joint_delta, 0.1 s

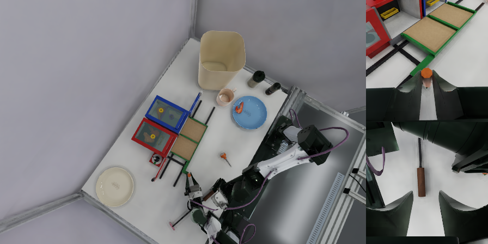R joints 72 109 67 9 3 3, 167 179 85, 32 77 -55, 92 -38 -1, 43. L joints -6 102 11 81 38 6, 319 172 63, 71 -68 -14, -69 -72 0, 16. Camera 405 95 986, 10 -15 -98, -84 -54 0

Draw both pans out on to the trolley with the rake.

R505543507515488488501 L500497501483497503493
